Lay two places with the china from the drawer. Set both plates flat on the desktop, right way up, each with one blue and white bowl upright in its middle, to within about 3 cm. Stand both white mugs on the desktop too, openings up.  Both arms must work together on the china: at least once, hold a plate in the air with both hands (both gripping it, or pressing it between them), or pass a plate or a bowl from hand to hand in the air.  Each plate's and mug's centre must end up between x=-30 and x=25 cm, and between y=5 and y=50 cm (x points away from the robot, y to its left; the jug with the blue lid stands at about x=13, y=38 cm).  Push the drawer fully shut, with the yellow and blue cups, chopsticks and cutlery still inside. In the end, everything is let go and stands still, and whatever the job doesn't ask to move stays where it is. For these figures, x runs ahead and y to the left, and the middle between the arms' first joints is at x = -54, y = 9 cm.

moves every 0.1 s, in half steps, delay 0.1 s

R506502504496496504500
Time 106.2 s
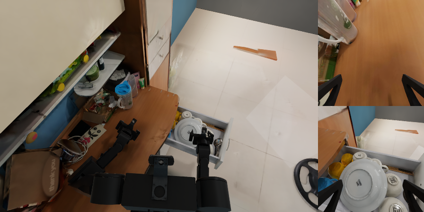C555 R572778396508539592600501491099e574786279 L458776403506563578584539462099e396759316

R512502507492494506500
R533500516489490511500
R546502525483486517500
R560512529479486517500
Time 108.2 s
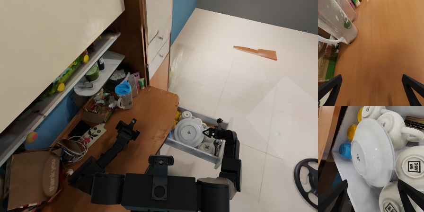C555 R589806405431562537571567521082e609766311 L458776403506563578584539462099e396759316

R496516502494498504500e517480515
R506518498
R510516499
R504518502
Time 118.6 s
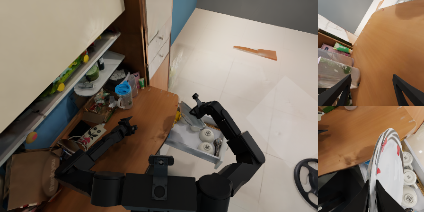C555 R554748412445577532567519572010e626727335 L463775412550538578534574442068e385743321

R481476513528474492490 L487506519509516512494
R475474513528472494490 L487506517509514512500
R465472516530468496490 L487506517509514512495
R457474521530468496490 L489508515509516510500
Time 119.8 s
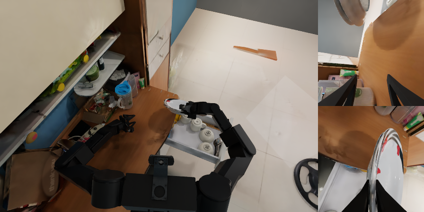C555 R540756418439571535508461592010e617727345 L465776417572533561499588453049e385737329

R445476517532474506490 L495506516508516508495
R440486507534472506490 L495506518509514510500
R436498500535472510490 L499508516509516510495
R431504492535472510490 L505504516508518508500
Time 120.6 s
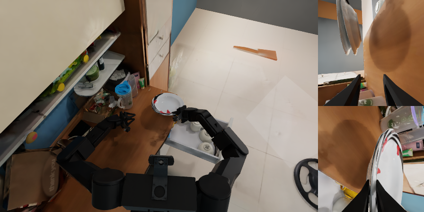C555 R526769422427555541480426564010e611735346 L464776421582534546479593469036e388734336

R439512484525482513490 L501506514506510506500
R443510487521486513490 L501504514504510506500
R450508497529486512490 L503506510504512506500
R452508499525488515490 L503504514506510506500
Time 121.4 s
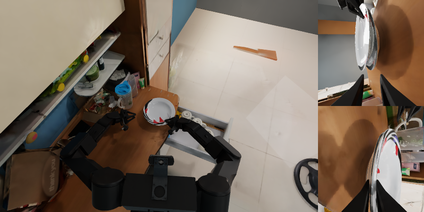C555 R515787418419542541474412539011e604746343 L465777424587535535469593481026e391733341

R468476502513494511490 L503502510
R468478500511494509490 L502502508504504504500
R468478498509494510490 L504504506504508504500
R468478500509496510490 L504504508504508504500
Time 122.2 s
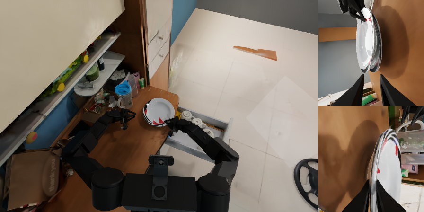C555 R515790419418539542474409533011e603748343 L465777425588537531466593488026e393732344

R472478496504496508490 L502502506
R472476496504496508490 L502502504
R472476498504496508490 L502502504
R472476496504496508490 L502502504
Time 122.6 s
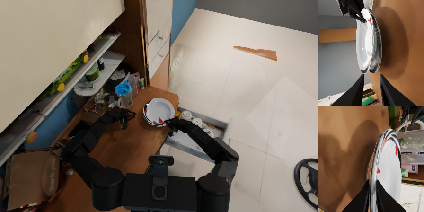C555 R515791419418539542474409533011e603748343 L465777425588537530465593488026e393732344

R476476497504496508490
R484478499504498506490
R492480500
R494482500
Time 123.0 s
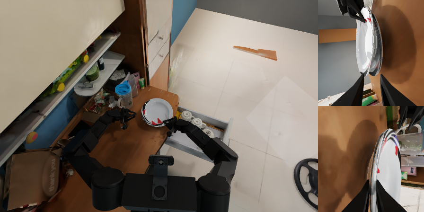C555 R512790418417537541475408532011e602749343 L465778426588537530465593488026e393732344

R496486502
R500490504
R502492506
R502494506
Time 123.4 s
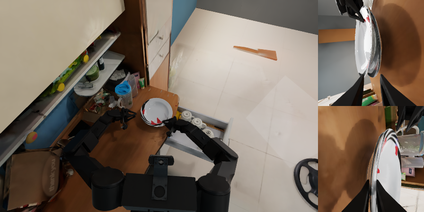C555 R511789418416536541476408531011e602749343 L465778426588537530465593488026e393732345

R502494504
R500496502
R500496502
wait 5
L502500500502500502500
L504500502504502502500
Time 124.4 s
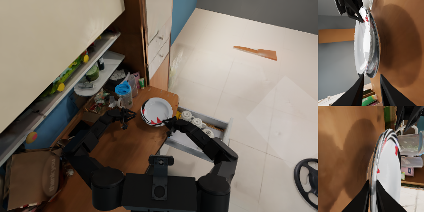C555 R511788418416535542476408531011e602749343 L465778426588537529464593488026e393732345

L512498501506506502500
L514500505508506506500
L516502507508506506500
L514502507508508506500
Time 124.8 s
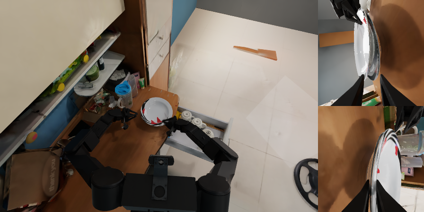C555 R511788418416535542476408531011e602749344 L468778426588538528462592494026e395732346

L514504507510508505500
L512502507510506505500
L512504505506504506500
L510504505504504504500
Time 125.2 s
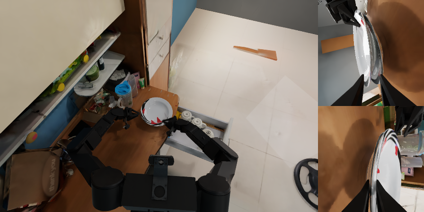C555 R511788418416535542476408531011e602749344 L471778427588540526458591503026e397733348

L514504507
L516510507
L520512507
L522512507
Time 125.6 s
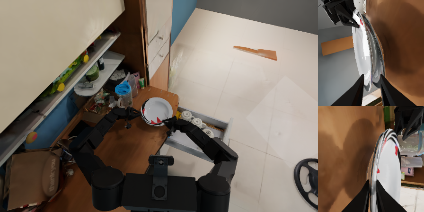C555 R511788418416535542476408531011e602749344 L474779428588540525457590505026e399733350

L514508507
L512506505
L508506508
L512506505
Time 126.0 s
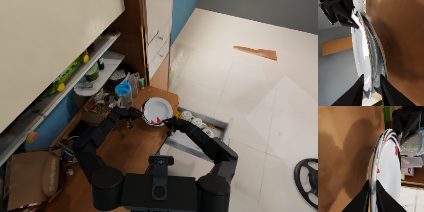C555 R511788418416535542476408531011e602749344 L477780429588540525457590505026e402734352

L510504503
L510502503
L510504505
L510502505
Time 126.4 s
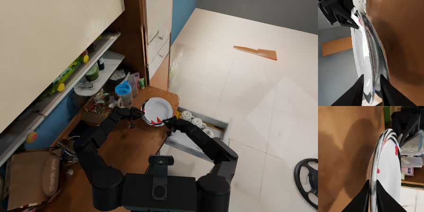C555 R511788418416535542476408531011e602749344 L479781430588540525458590505026e403735353

L508502502
L502502502
hold
hold
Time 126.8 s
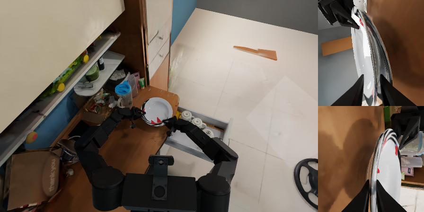C555 R511788418416535542476408531011e602749344 L481781430588540525458590505026e404735353

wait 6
L500500500500500500474
L500500500500500500474
L500500500500500500486
L504496500
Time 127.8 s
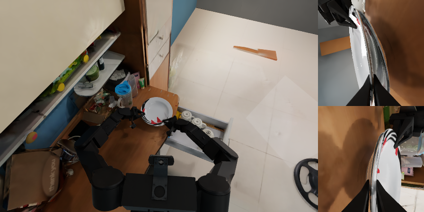C555 R511788419416535542476408531011e602749344 L480782430588541525457590504004e404735353

L504498500
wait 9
R502506500 L502502500
R500508500 L502504500
R500516500 L500512500
R500526498 L500520498498500498496
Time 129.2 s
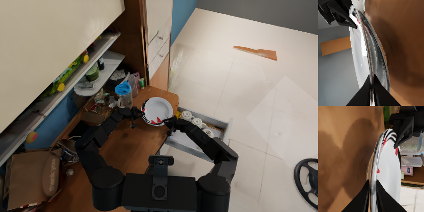C555 R512788419416535542476408530011e602749344 L481782431588540525457590505004e405735354

R498530496 L498526498
R496536494494500498490 L494530494496498498496
R491534490494498498490 L492526494
R491530490494498498490 L492524492
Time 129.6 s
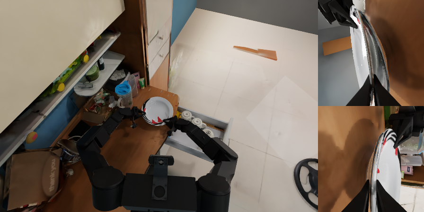C555 R512789420416535543476407529011e601749344 L482783431589539525459591506004e406736354

R493526490 L494518492
R493522490 L494516492
R493522490496500498530 L494516492
R493520490496500498530 L494514494
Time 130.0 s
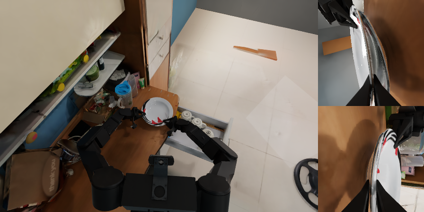C555 R512790420416535542476408530013e601749344 L481784431589539525459591505004e407737354

R493520490496500500525 L494508496
R506528492494500496506
R518532495494502494500
R516526495494502494500
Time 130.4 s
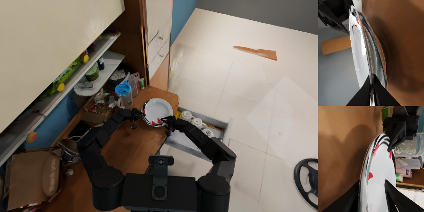C555 R509788419415533541478407528039e600749344 L481786431588539525459591504004e407737354

R514524497496504496500
R520514495
R525510489
R541496482
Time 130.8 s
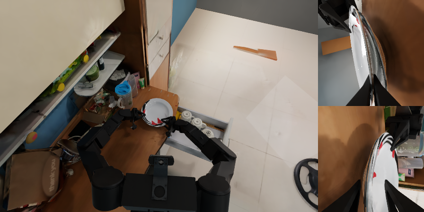C555 R511790419416534541477407530039e601749343 L481786431589539525459591504004e407737354

R549482475
R551474473498502502500 L498488494498500500496
R553474477494504504500 L495476490496498498496
R549478485488512505500 L484454473496498496496
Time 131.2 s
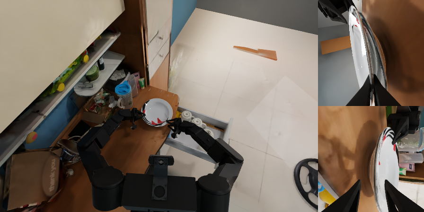C555 R521789415417536542477408533039e608748339 L480786430588540525458591502004e405737353

R546484495484518507500 L479436457496498492496
R526486496488512507500 L488436463500502494496
R526490498488514505500 L490438461502500492496
R532490500482520507500 L487442453499498490496
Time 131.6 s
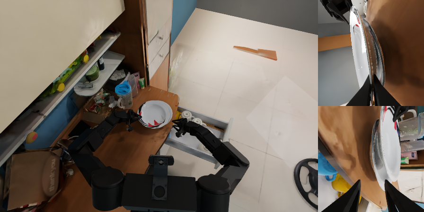C555 R529787415421538547484412545039e614746334 L475782423588541525459591494004e397734347

R534492500484518507500 L483442449501500490496
R536494500486518505500 L475450447502500494496
R534494502482520507500 L475450447502498492496
R532492500484516505500 L481450447504500492496
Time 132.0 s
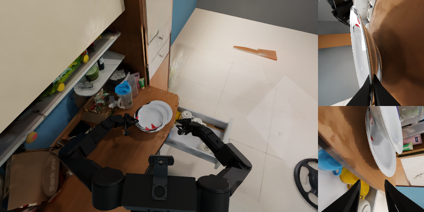C555 R535787416426541553496418557039e616746331 L470778412589539525462592488004e388731339

R536494504486516505507 L479458447506500496496
R536494504484520507507 L479462443506502496496
R534498502484518505500 L477462445506502496496
R534498500484518505510 L475468447508500496496
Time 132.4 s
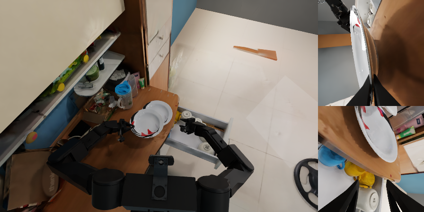C555 R542788417432545557507426567045e618747329 L464776400589539524463592487004e381726330

R538496504482520507510 L475472443508500496496
R536498502484518505507 L479474447506502496496
R540502504484518505511 L477484447504502496496
R540504504480520507510 L479490447506502496496
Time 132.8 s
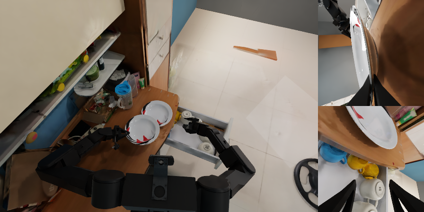C555 R548788417437550560519435574056e620747326 L457776389589538525464592487004e375721321

R542506506482520503506 L479494449
R549508507482522503511 L479514451
R552510507478526507511 L483528453
R542510506484520505507 L490522467
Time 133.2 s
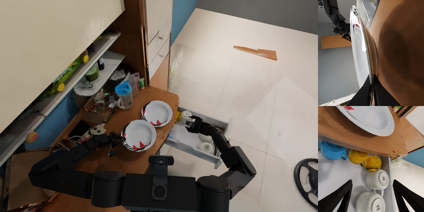C555 R555788418444555561533447578070e620747325 L452779379590536525466593489004e372718316

R547514507482520503511 L487532485
R550516507474526506510 L488532501
R561518512472530508516 L492532506
R557520513474530508511 L502530506
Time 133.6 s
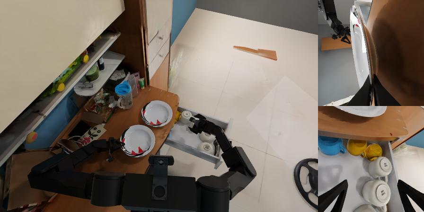C555 R563790420451563561548461579084e621748323 L450786374590537524465593489004e372720314

R555524511472530508514e490514499 L508516506
R549522511473530510508 L510504507
R539526516475530511505 L509498510
R535532514475528509500 L509496510
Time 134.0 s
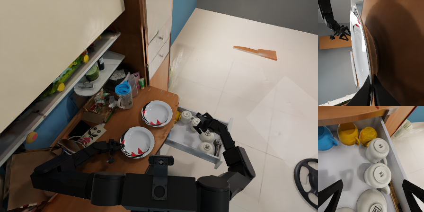C555 R575794422460572557565479573098e620749323 L449791374589537525465593488004e373723315

R535532518473530510500 L508494508504500498526
R535528524475530509500 L508494508504500498526
R524526531480526509500 L506494508502500500521
R516530531482522509500 L504496506
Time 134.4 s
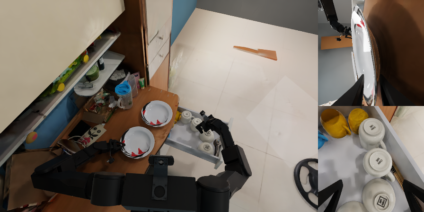C555 R582803423467580549580495560099e616751326 L450790374590536525466593489027e373723315

R504532528488514507500 L500494506
R500530526494508504500 L498494506
R495518520 L486492501
R495510514 L474488496
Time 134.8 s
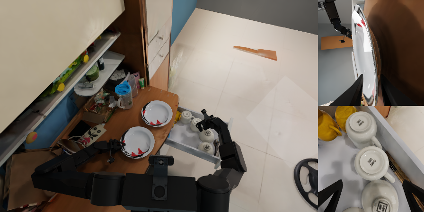C555 R584809427468582547585503552099e612751331 L450790375590536525466593490029e373723315

R492502508 L463486492
R490496507 L453488491
R488494507 L459492490
R488492507 L467498488
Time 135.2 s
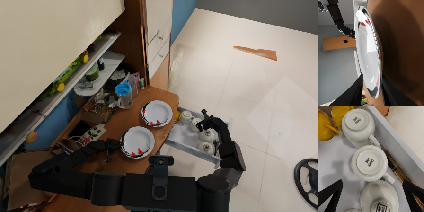C555 R585810428469583546586504552099e611751332 L446787374590535525466594492029e372720314

R490494507 L471498490
R494496504 L475500491
L475500491
L473500492
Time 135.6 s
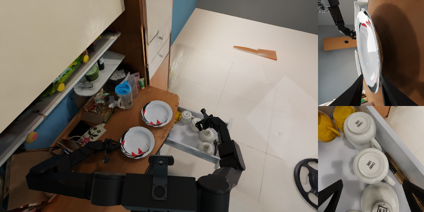C555 R583809429468583547585503552099e611751333 L444785373591535524466594492029e371718313

L469500490
L471502492
L478504493
L482506495
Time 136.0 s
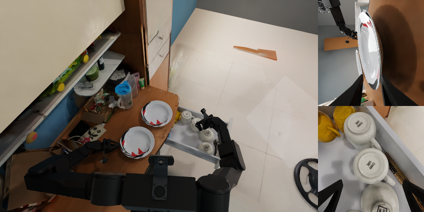C555 R583809429468583547585503552099e611751333 L442784372591534524466594492029e371716312

L482506495
L482506495
L482508495
L486506497
L492504500
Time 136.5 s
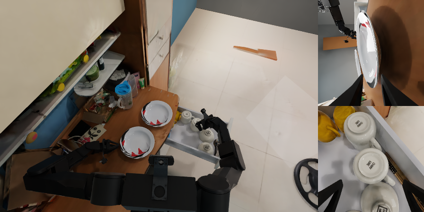C555 R583810429468583547585503552099e611751333 L441785372590535524466593491029e370716311

hold
hold
hold
hold
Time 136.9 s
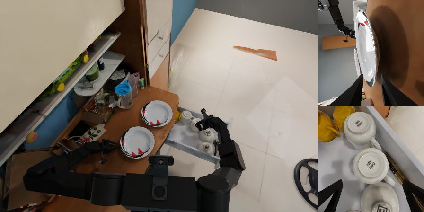C555 R583810429468583547585503552099e611751333 L440785372590536525465593490029e370716311

hold
R496506504
R492512506
R485526513
R479536519500502502500
R481542521
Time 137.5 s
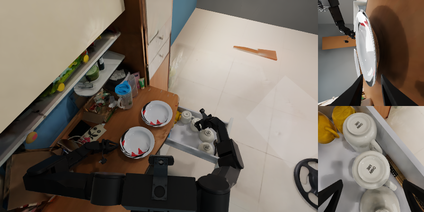C555 R581812431468582548585502553099e609750336 L440785372590536525465593490029e370716311

R485542517
R495536512
R499530510
R500524506
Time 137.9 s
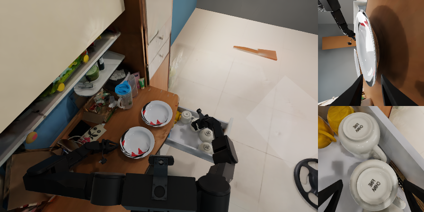C555 R578819435468581548585503552099e603749342 L440785372590536525465593490029e370716311

R500518504
R502510500
R502504500
R504500500500500500460
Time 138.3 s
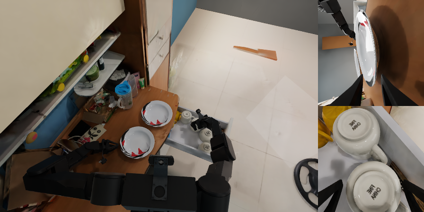C555 R577822436468582547585504552099e600748345 L440785372590536525465593490029e370716311

R504500498500500500460
R502500500500500500460
R502500500500500500460
R502500500500500500460
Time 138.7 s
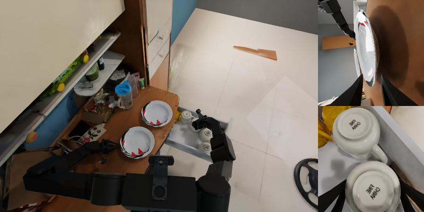C555 R577822436468582547585504552081e600748345 L440785372590536525465593490029e370716311

R502500500500500500460
R502494498 L502490500496498496500
R500488496 L504480500492498492500
R495474486 L514460501483500487500
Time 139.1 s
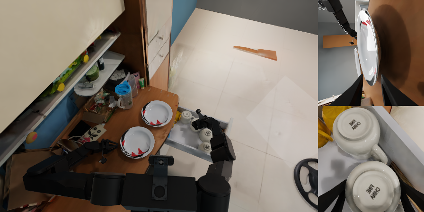C555 R577822436468583547585503552081e601749344 L439784372590535525467594488029e370715311

R493460480 L525444509477498481500
R493446480504500506490 L547430515477502477500
R491436484505500510490 L557428521476502473500
R487428489501502520490 L568438524476502473500
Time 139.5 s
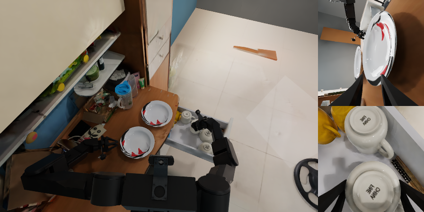C555 R575817431468584543585506552081e604752338 L441777374593529523480592467029e370713312

R489430491498504528490 L574448526476502473500
R496434492494506534490 L586452529476502469514
R498434494492506537490 L588458527476502471514
R500436496490508537490 L586464527476502473521
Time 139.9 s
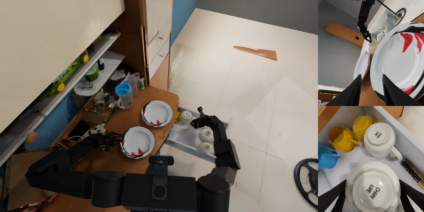C555 R571806428452578539583527549081e606753335 L451770380596518522496584447038e372716315

R500436498490508537490 L584464529474502471514
R498438500490508537490 L584466531474502471519
R496440500490508539490 L580472533476500473513
R494440502488508539490 L576476536475500475519
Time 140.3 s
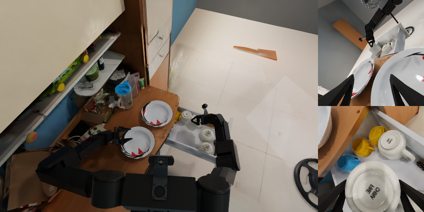C555 R570795427434567534575552542081e607754334 L465765384598504521512570429062e376724322

R488440503488508539490 L570480538475500475513
R480440505490508539490 L570478540475498475519
R480438505490506541490 L572480538473498476513
R478434503490504541490 L572480536475498475518
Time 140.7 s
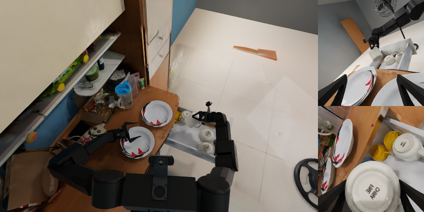C555 R568785427420552531560574530081e605755334 L477763391597492524525549416085e382732329

R478434505490506539490 L572478538475498475512
R476432505492506539490e502500498 L572478538473498476507
R476432503492506539490e506498496 L572478538475498475500
R476446497490502533490 L572478536475498475500
